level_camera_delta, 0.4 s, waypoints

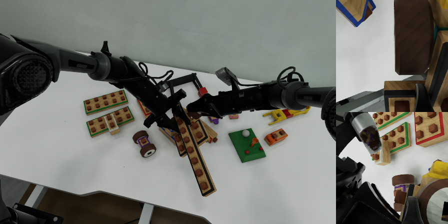R 84 496 357, -81 54 21, 58 76 29, 51. L 39 500 308, 70 65 -30, 71 -64 28, 31. Camera 643, 0 82 57, 100 0 0

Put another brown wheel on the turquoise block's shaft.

R505496501521479509459 L500500500500500500469
